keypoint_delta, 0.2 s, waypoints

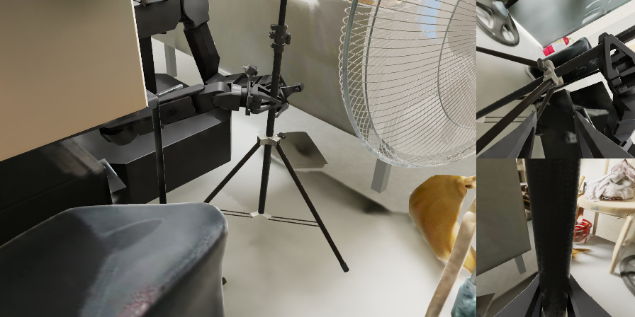R 115 620 1206, 99 12 -2, -2 2 -100, 21. L 119 727 1348, -13 9 -99, -48 -87 -2, 42. Camera 394, 0 56 83, 100 0 0

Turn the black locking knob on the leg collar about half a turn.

R514471462497484512504483555 L501496477491493505476491500
